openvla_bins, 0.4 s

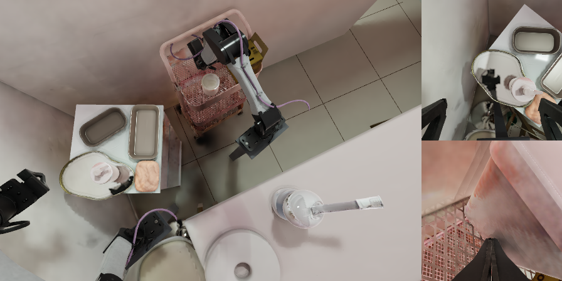R 33 -457 1090, 40 -57 72, 88 4 -46, 0. L -461 120 519, -30 -19 93, 78 -61 13, 90. Camera 969, 3 -18 -98

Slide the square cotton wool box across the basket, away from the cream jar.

128 128 128 127 127 129 0 128 128 128 128 128 128 255
